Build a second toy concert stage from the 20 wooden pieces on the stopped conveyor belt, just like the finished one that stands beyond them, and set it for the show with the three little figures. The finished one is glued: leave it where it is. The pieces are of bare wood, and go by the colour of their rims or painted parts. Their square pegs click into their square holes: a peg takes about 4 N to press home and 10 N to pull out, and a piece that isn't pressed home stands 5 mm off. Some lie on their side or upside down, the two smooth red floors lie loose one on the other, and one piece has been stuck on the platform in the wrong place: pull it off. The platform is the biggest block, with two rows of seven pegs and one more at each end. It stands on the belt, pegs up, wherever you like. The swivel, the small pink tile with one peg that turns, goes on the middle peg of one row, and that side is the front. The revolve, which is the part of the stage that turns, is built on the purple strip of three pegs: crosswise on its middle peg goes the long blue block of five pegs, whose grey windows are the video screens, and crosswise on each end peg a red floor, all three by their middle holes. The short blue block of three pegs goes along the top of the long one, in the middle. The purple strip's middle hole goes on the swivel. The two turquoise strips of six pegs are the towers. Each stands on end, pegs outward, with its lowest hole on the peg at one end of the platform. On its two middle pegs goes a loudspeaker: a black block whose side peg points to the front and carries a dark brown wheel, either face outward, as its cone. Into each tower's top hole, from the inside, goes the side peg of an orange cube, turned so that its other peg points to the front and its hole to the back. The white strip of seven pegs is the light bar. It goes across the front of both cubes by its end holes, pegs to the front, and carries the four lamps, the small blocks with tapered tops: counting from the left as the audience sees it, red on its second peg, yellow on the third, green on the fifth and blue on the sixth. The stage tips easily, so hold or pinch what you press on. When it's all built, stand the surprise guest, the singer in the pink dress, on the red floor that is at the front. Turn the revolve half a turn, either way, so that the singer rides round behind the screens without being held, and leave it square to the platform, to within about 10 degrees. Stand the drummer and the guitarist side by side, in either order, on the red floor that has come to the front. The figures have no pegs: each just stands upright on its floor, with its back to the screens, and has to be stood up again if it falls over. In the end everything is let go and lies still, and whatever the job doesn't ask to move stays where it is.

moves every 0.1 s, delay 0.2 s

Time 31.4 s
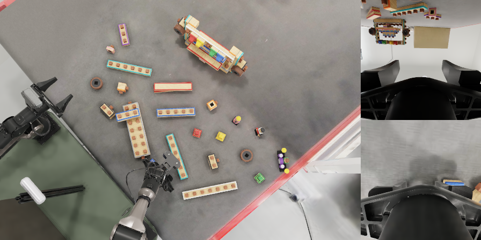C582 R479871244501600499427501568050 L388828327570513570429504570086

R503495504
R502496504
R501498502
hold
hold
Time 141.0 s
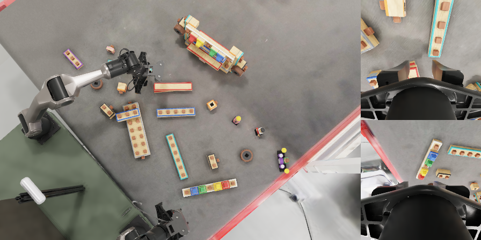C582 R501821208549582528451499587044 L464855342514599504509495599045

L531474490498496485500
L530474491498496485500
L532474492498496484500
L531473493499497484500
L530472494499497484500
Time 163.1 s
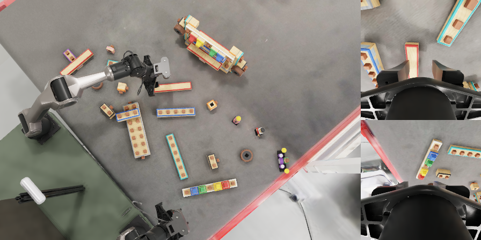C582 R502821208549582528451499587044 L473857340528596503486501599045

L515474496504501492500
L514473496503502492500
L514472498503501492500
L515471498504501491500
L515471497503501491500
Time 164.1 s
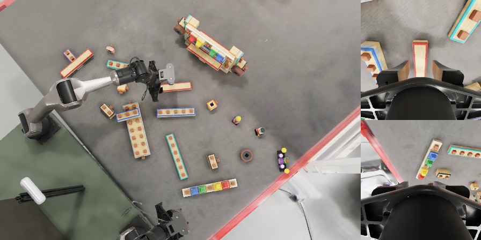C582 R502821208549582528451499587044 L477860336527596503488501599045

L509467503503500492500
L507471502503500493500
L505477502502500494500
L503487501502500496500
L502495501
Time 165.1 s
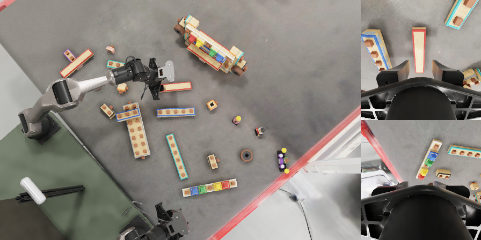C582 R502821208549582528451499587044 L480851337534594506488498599045

hold
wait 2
L500510499
L501520497499500501500
L503527497
L505528498
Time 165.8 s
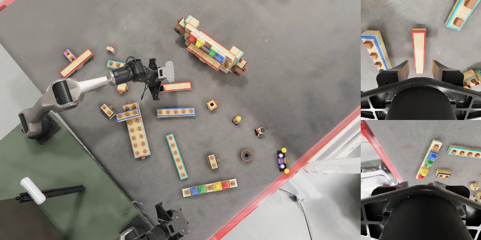C582 R502821208549582528451499587044 L479854337534594506488498599045

L504528499
L503520499
L503516499
L503514499
L503515499
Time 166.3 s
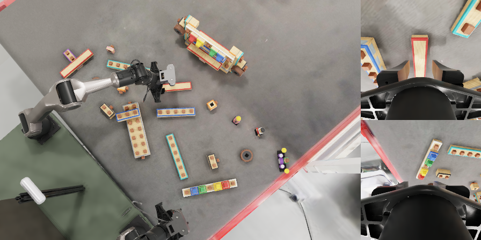C582 R502821208549582528451499587044 L480862337534594506488498599045

L503515498
L502512498
L502511498
L502511498
L502512498
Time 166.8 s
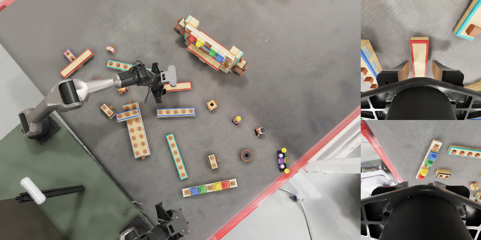C582 R502821208549582528451499587044 L481866337534594506488498599045

L501511498
L501508498
L501506498
L501504498
L501504498
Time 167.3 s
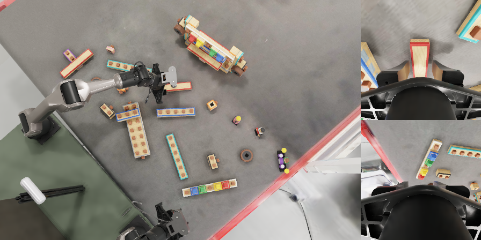C582 R502821208549582528451499587044 L482868337533594506488498599045

L501503498
L501502498
hold
hold
hold
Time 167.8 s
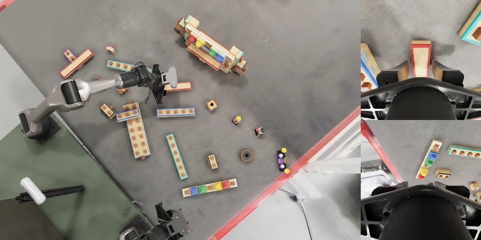C582 R502821208549582528451499587044 L482869336533594505488499599045

hold
L500500501500500500472
L500500501500500500472
L500500500500500500485
L500500500500500500487
L500499500500500500487
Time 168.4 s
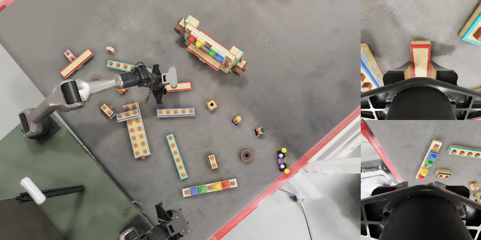C582 R502821208549582528451499587044 L482869336533594505488499599031

L500500500500500500487
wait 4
L499492501
L498485502
L491477511500498501490
L484471518500497501490
L477472528500496500490
L473475535500495499490
L469482536500494500490
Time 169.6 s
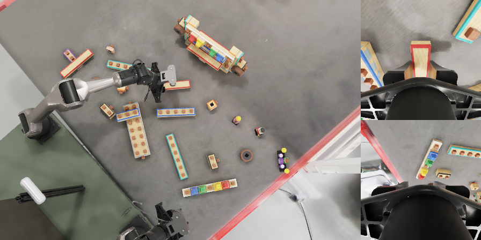C582 R502821208549582528451499587044 L478862341533594506486499599031

L476490523500496501490
L474492520499496501490
L471492522499496501490
L467490526500495501490
L475492521500496501490
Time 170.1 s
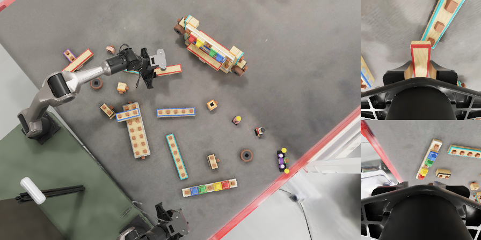C582 R502821208549582528451499587044 L469858351533594507481499598031

L473492520500495500490
L469493521500495500490
L465493523499495500490
L474494519500496500490
L472495518500495500490
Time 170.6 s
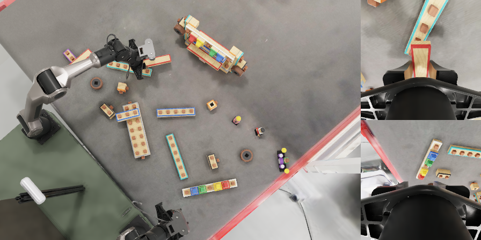C582 R502821208549582528451499587044 L458855360532594510474499597031

L468495517499495500490
L463495519499495500490
L472497515500496500490
L470498514500495500490
L466499513499494500490
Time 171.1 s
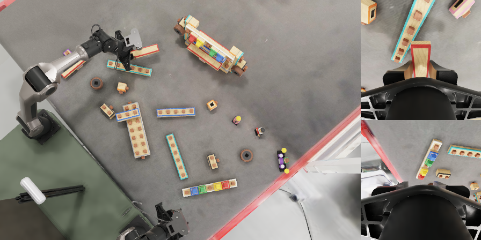C582 R502821208549582528451499587044 L445852369532594512468499595031

L460499514499494501490
L470500511499495501490
L469501509499495500490
L465502508499495500490
L459503508499494501490
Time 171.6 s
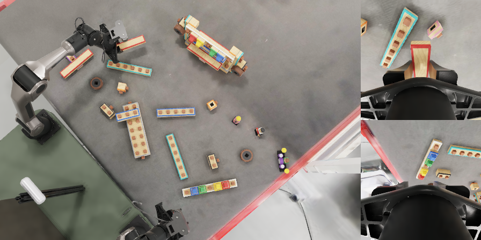C582 R502821208549582528451499587044 L433850374531594515461498592031

L469503507499495501490
L468504505498495500490
L464506504498494500490
L458507502498494501490
L468507502498495501490
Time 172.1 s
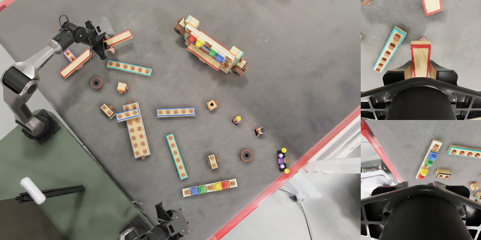C582 R502821208549582528451499587044 L419848377530594517456498590031

L468508500498495501490
L464510497498494500490
L458511496497493500490
L469510497497494500490
L469512495497494501490
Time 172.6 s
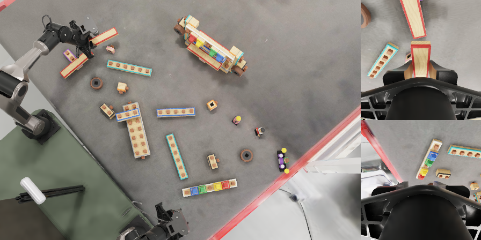C582 R502821208549582528451499587044 L404849377529594520449497586031

L466514491497494501490
L460516488497493501490
L470514491497495500490
L470515489497494500490
L467518486496494500490
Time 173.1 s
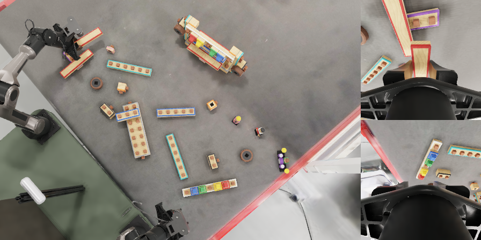C582 R502821208549582528451499587044 L389850376526594523441496581031

L464520484496493500490
L474518487496495500490
L479518487496495500490
L482518486495496500490
L483519485495496500490
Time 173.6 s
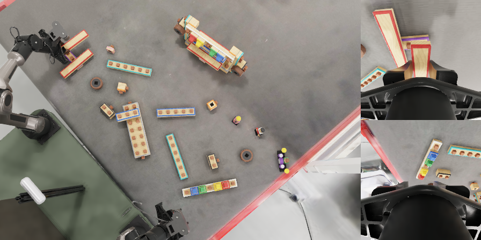C582 R502821208549582528451499587044 L378852372525593526436495577031

L485519487495496500490
L490517489495497500490
L493518491494497500490
L496519491494498500490
L496521491494498500490
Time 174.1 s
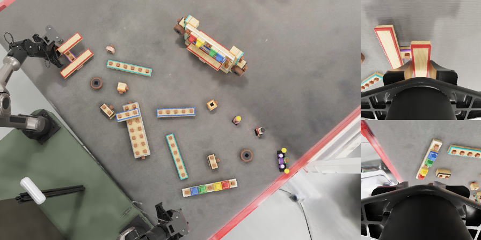C582 R502821208549582528451499587044 L372854369523593527433495574031

L497522491494498499490
L497522491494499499490
L497522491494499500490
L498520492494499500490
L499519492493499500490
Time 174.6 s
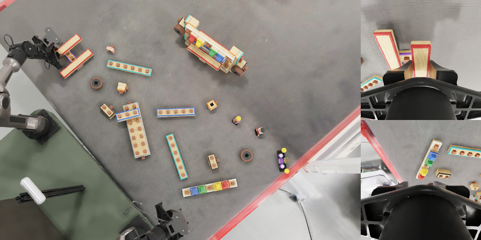C582 R502821208549582528451499587044 L371856368523593529432494574031

L500518492493499500490
L500518491493499499490
L500517492493499499490
L500517492492499500490
L500513493494499500490
L500508494496499500490
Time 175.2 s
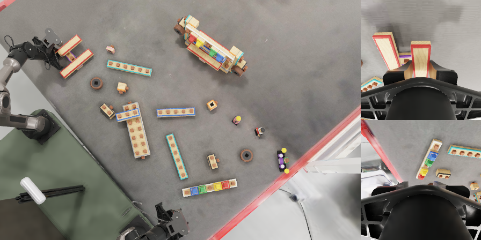C582 R502821208549582528451499587044 L371859368523594526432496573031

L499504496
L500502497
L500501498
hold
hold
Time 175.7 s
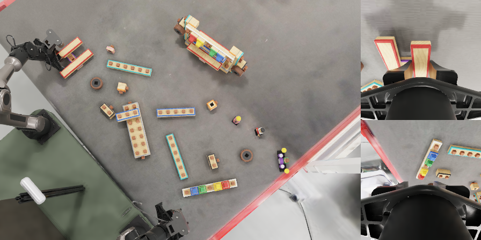C582 R502821208549582528451499587044 L371861367523594524431498573031

L499502497
L499504496
L500505497
L501505499500501499490
L500504501
L499504502
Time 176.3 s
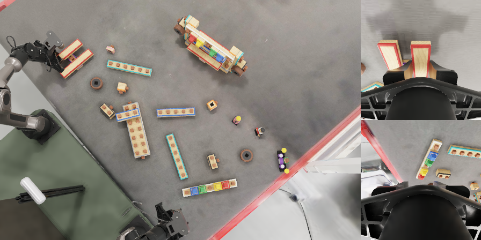C582 R502821208549582528451499587044 L371862365523595522432500573031

L498505502
L498506502
L499505503
L499505505
L499505506
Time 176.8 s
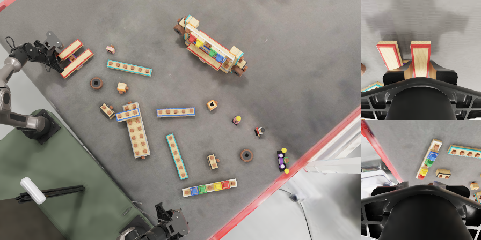C582 R502821208549582528451499587044 L371862365524594523432500574031

L499505507
L499505508
L499505508
L499506505
L498507501
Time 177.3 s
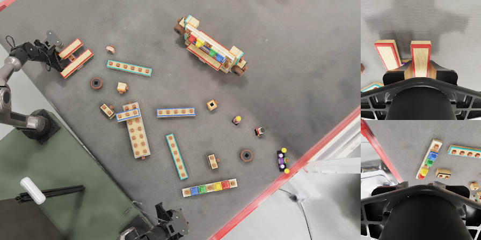C582 R502821208549582528451499587044 L371862366525594523432500574031

L499506499
L499503499
hold
hold
hold
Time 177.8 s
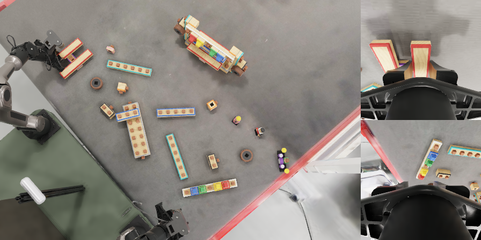C582 R502821208549582528451499587044 L370864367524594523432500573031

L501504499
L502506498499501501490
L502507497
L500507496
L500508495498501501490
L500509492497501501490
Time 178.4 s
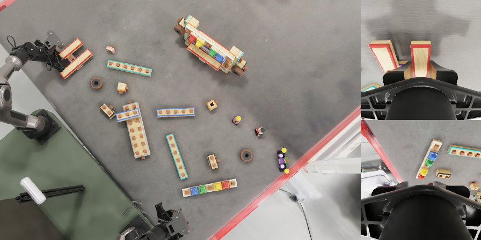C582 R502821208549582528451499587044 L370864367524594523432499573031

L500510490495502501490
L500512488494502501490
L500513486494502501490
L500514485493502501490
L499515483492503502490
L499517481492503502490
L500500500500500500490
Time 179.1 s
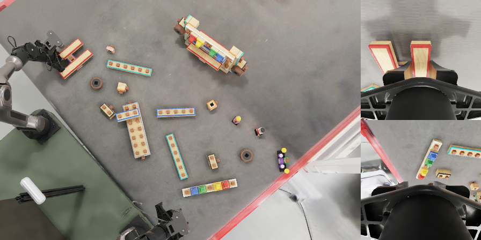C582 R502821208549582528451499587044 L370865367524594523431499573031

L500500500
L499501497
L500501497
L500500499
L500498501501500500490
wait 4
L501499501500500500515
L500499500500501500515
L500499501500500500511
hold
L499491500
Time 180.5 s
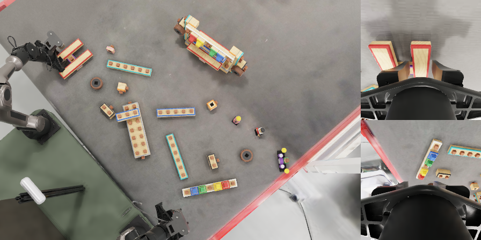C582 R502821208549582528451499587044 L370865367524594523431499573045

L497483499
L497470498
L497459499
L512463504501503499500
L526472509501505499500
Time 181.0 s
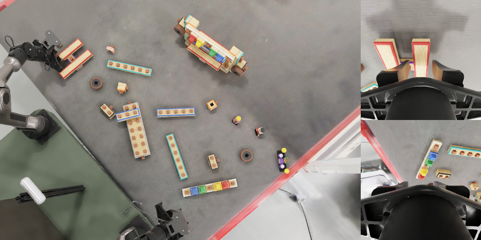C582 R502821208549582528451499587044 L370858366524594523432500573045

L536478513502507499500
L528486510501505499500
L529490509500505499500
L534491509500505498500
L542489510500506498500
